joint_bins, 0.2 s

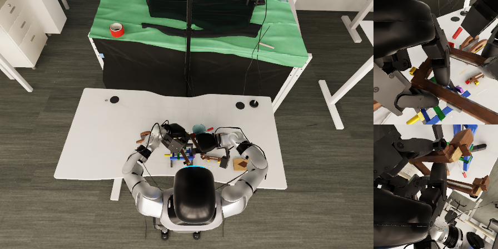R joints -62 -54 62 13 -62 -55 -40, 278 -46 179, 31 31 -90, -46 88 14, 16, tips 4 72 129, 2 96 125, -44 44 62. L joints -48 38 -39 10 10 -9 -42, 285 43 179, -32 -8 -94, -47 88 8, 17, tips 17 -70 128, 17 -91 131, -33 -36 59. Camera -133 37 1129, 50 -3 -87, -1 -100 2

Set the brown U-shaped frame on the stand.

128 128 128 128 128 128 127 0 128 128 128 128 128 128 128 128 128 128 128 128 128 128 129 129 0 128 128 128 128 128 128 128 128 128
